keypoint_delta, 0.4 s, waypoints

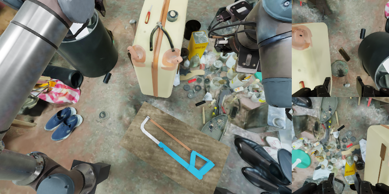R 258 422 302, 20 91 37, -96 11 26, 40. L -230 401 511, 8 94 33, -97 0 24, 50. Camera 1129, -8 94 33, 100 8 0

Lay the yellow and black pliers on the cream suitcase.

done
